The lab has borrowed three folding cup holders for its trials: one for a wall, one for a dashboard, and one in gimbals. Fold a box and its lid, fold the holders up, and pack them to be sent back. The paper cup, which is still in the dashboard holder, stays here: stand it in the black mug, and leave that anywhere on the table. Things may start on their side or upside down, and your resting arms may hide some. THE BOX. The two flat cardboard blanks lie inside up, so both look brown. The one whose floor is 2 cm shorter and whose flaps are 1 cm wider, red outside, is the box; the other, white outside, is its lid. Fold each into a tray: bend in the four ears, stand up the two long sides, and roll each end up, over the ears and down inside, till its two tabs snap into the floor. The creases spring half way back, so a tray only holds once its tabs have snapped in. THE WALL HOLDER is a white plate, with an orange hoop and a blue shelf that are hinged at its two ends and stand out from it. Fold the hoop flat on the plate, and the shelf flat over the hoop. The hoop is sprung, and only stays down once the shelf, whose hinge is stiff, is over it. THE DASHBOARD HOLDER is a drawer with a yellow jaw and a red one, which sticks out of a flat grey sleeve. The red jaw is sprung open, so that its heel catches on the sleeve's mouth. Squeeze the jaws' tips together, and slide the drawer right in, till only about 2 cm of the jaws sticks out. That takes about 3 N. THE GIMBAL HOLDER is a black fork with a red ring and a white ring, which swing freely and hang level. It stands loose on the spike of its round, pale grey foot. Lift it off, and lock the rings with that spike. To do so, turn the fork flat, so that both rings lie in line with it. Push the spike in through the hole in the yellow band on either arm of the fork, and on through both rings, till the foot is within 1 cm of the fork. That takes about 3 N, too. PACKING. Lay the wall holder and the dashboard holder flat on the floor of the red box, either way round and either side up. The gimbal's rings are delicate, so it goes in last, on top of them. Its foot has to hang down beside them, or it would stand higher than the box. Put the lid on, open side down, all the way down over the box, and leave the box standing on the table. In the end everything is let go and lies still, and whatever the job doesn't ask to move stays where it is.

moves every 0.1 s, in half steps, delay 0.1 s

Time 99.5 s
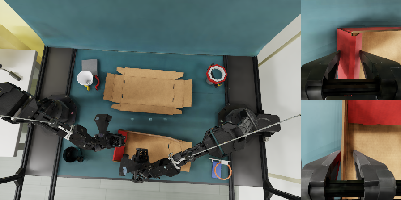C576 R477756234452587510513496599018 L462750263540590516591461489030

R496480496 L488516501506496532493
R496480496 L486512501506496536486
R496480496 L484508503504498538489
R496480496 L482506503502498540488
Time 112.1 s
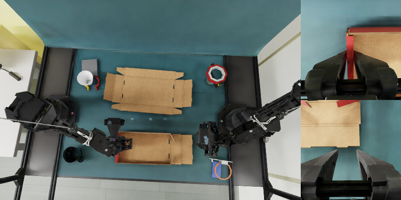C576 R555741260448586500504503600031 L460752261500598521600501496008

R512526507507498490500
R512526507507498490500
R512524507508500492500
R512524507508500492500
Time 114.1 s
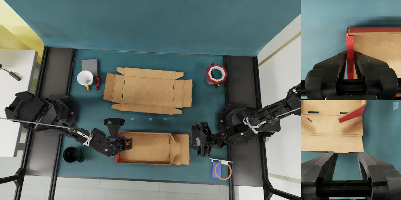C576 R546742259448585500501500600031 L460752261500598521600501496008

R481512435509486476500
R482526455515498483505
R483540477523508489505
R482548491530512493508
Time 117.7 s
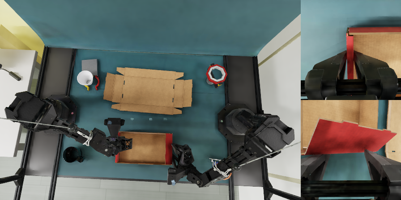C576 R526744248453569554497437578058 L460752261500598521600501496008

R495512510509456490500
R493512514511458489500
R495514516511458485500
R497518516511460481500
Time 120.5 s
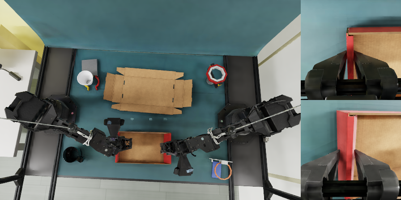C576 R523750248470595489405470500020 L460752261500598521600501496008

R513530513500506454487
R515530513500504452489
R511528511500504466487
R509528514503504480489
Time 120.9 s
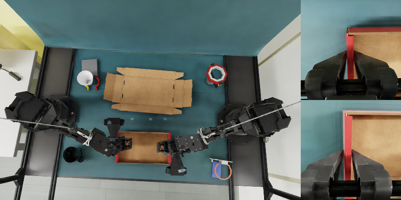C576 R524751248492599488400492502010 L460752261500598521600501496008

R507528514503502488492
R507528514502502490492
R507526514502502492492
R507526512502502492492
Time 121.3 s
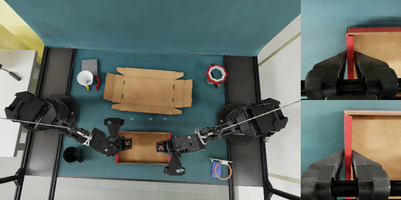C576 R524751248495599488400495502008 L460752261500598521600501496008

R507526512502502492492
R507528512502502492492
R507526512502502492492
R507526512504502492492
R507526512502502492492
R505526512502502492492
R507526512502502492492
R507528514504502492492
R505526512502502492492
R505526512502502492492
R505526512502502492492
R507528514504502492492
R507528514504502492492
R505526512502502492492
R507528512502502492492
R507526514504502492517 L500502500502502500518
R507526512502502492517 L500500500502502500518
R505526512502502492513 L498502500500500502513
R508524506502502492500 L490504502
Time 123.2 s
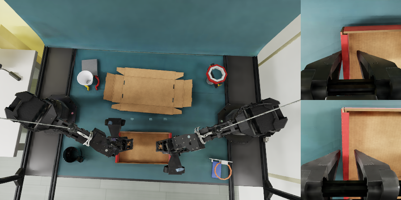C576 R524751249495599489400495502023 L462751260502598520600499495024

R510486502502502492500 L486474505502498506500
R510448502502502492500 L486444505502498506500
R508418500500502494505 L486418505502498504506
R506408500500502494505 L488408505500498502506
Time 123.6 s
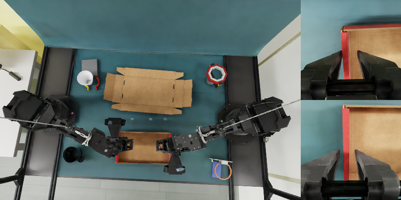C576 R525745250496599489400496502025 L462745260501598521600500494026

R506446500500502494500 L491424528498508500500
R504484500 L493442552496518498500
R502508500500502494500 L495454570496520498500
R502510498500502494500 L488462579500522498500
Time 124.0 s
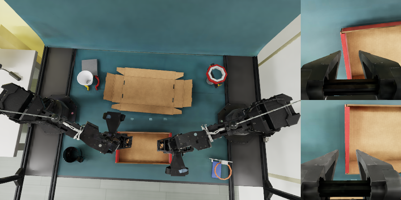C576 R525734250496599489400496501029 L463732265506598519599497485030

R502512498500502494500 L484466581502524498500
R502512498 L482470575502524498500
R502512498500502494500 L476476575504524498500
R502512498500502494500 L470478578506524498500
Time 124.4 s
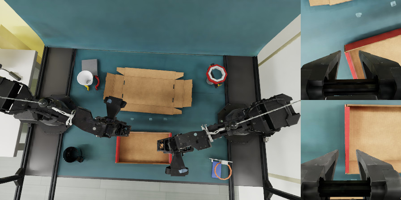C576 R525734250496599489400496501029 L463724278513598517595493469030

R502512498 L470482572506522498500
R502514498 L466486572506524500500
R502514498 L460490572508526502500
R502514498 L459496564508522502500
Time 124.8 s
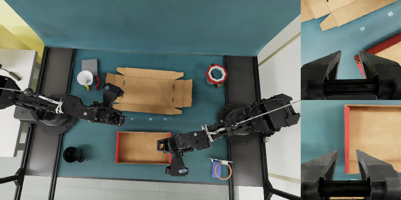C576 R525734250496599489400496501029 L460718291520596518587491452030

R504514500500502494500 L455500564510522502500
R504514500500502494500 L449504565512526503500
R502512498 L453506556512522505500
R502512498 L447510555512522507500
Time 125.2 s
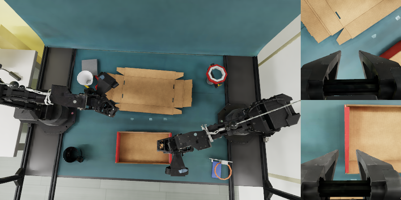C576 R525734250496599489400496501029 L454715303526594521578493438030

R504514500 L441516555514526507500
R502514498 L446516549512520507500
R502514498 L442524547512520509500
R504514500 L434528545515524513500
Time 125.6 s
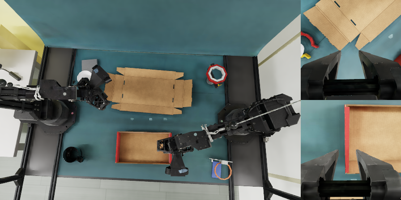C576 R525734250496599489400496501029 L447715312529592526567500426030

R502514498 L442528537511518511500
R502514498 L438534533511518513500
R502514498 L430540534513522517500
R502514498 L439538527511518515500
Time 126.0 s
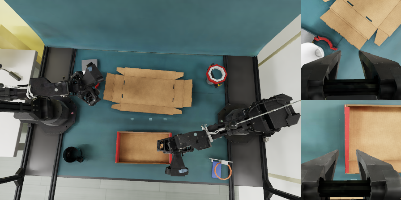C576 R525734250496599489400496501029 L438716320529591530554511417030

R502514498 L437544523511518515505
R502510500 L437548517509520518505
R502506500 L439546517509518518500
L458538508503508514500
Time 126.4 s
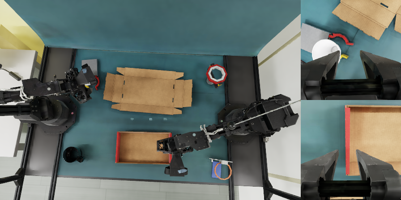C576 R525735250498599489400498502029 L428720325528589535541522412034

L464536504501506514500
L464538500501508514500
L462538500501508514500
L466536500501506512500
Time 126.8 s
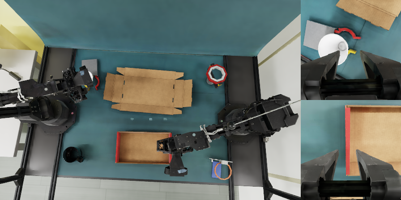C576 R525736250498599489400498502029 L423723326526589537534527410035

L472534499499504512500
L474532497499502512500
L474532497497502512500
L476532497497504512500
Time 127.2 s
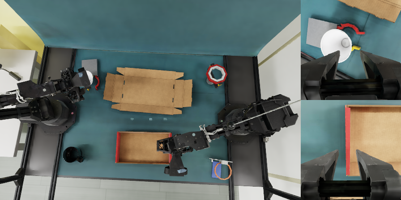C576 R525736250498599489400499502029 L420725327525589538530531410035

L476532497497502510500
L480528493496500508500
L486524493496498506500
L488522493494498508500
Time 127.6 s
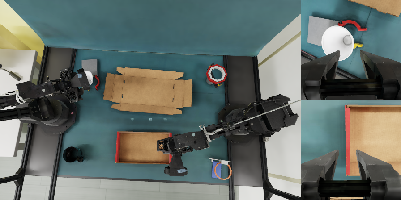C576 R525736250498599489400499502029 L418726328524589539527533409035

L490524491494500508500
L490522493494498506500
L490522491494498506500
L490522493494498506500
L490522491494498506500
L490524491494498508500
L490522491494498508500
L490524491494498508500
L492522490494498506500
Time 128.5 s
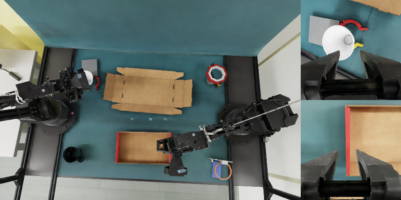C576 R525736250498599489400499502029 L418726328524589540527533410035

L492524490492498506500
L496542498492498506500
L502556504494498506500
L500560506494498508500
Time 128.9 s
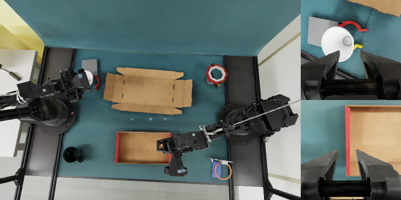C576 R525736250498599489400499502029 L419728329524589539527533409035

L496548500494498508500
L494544498492496506500
L494544498494496506500
L492544498494496506500
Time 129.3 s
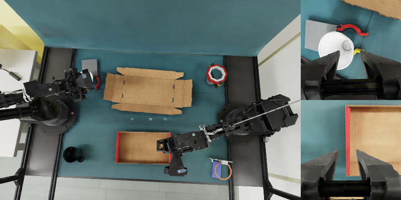C576 R525736250498599489400499502029 L421733330524589539526533409035

L492540498494498506500
L490538497492496506500
L490538497492496508500
L490538497494496506500
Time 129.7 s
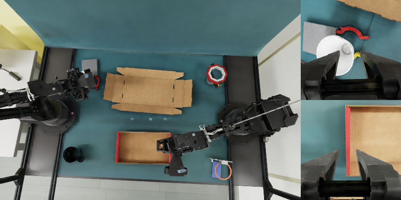C576 R525736250498599489400499502029 L422736332524589539526533409035

L490536495494496506500
L488530493494496506495
L486526491494496506495
L484522491494496506490
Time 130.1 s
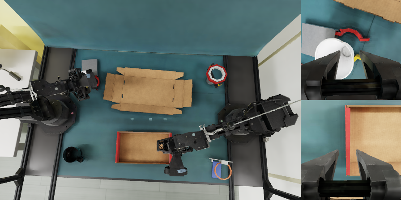C576 R525736250498599489400499502029 L423738333524589540526533409032

L483522489492496506490
L485522489492496506490
L484522491494496506490
L486522491494498506491
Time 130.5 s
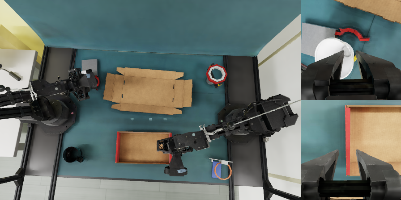C576 R525736250498599489400499502029 L422738333524589539526533409018

L485522489494498506493
L483522489494496506494
L483522489494496506495
L483524489492496506495
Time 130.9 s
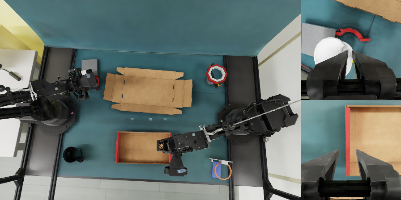C576 R525736250498599489400499502029 L422738333524589540526533409004

L485522489492498506500
L485522489492496506500
L485522489494496506500
L485522489494496506505
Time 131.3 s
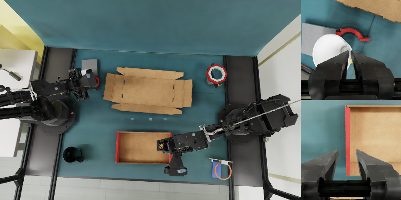C576 R525736250498599489400499502029 L422738333524589540526533409002

L485522489494496506500
L485522489492498506500
L485522489492498506500
L485522489492496506500
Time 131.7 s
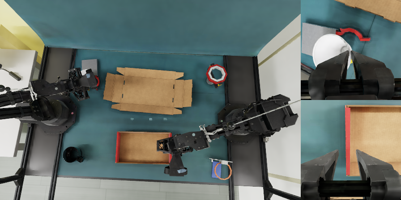C576 R525736250498599489400499502029 L422738333524589540526533409002

L485520489494496506500
L485520489494496506500
L485522489494496506500
L485522489492496506500
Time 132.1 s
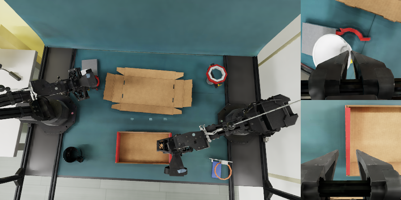C576 R525736250498599489400499502029 L422738333524589540526533409002

L487522489492498506500
L487522489494498506500
L487520489494496506500
L487522487494496506500
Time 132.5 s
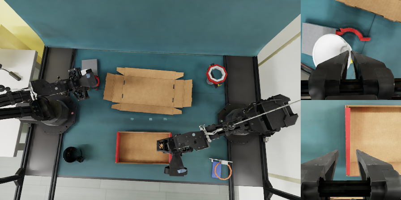C576 R525736250498599489400499502029 L422738333524589540526533409002

L485522487492496506500
L487522487492498506500
L487522489492498506500
L485522489492498506500
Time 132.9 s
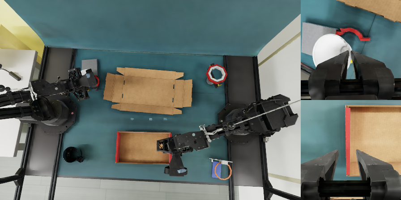C576 R525736250498599489400499502029 L422738333524589540526533410002

L487522489494496506500
L487520489494496504500
L487522489494496506500
L487522487492498506500
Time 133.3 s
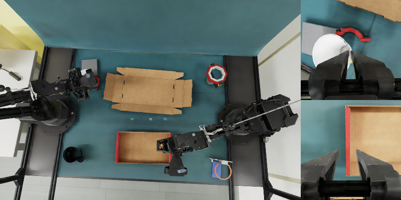C576 R525736250498599489400499502029 L422738333524589540527533410002

L487520489494498506500
L487490489494498506500
L487462487492498506500
L492438490494498504500
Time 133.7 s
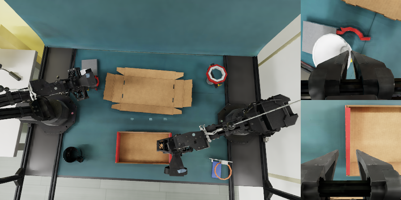C576 R525736250498599489400499502029 L421736333523589539526533409002

L494432490494496502500
L517454471492502502500
L538474450490510500500
L555488435490518500500
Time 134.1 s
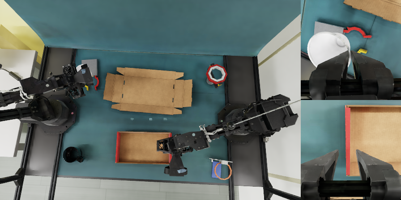C576 R525736250498599489400499502029 L423723331524589539526533409001

L538500450492512502500
L531502448492510502500
L533500440492510504500
L540498426492516504500
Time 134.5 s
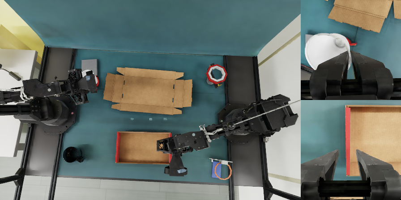C576 R525736250498599489400499502029 L430720322529590533518529406000

L527504445494512504500
L521506443494512504500
L519504435494510506500
L524502417494516506500
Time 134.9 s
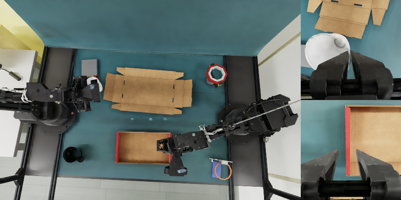C576 R525736250498599489400499502029 L436718312532590529511527404000

L515506439496512506500
L509508439498510506500
L505508432498510506500
L506506414496516506500
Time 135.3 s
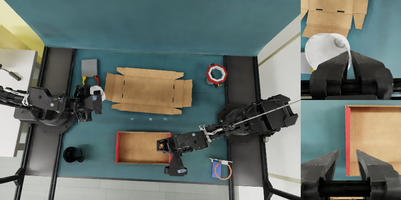C576 R525736250498599489400499502029 L440717300534591524503525403000

L501508438498512506500
L495510440498510508500
L491510432500510508500
L486508415500514508500
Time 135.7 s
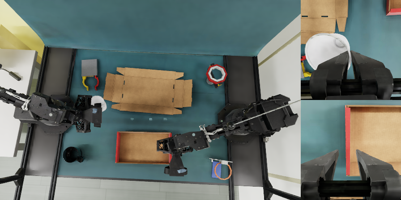C576 R525736250498599489400499502029 L441716289535591520495523403000

L487510437500512506500
L483510443502510506500
L477512437502510506500
L470512421502514508500
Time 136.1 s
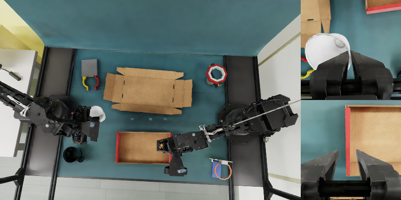C576 R525736250498599489400499502029 L439716277536592517487523403000

L475512443502510506500
L471512447504510506500
L463514442506510506500
L452514428506514506500
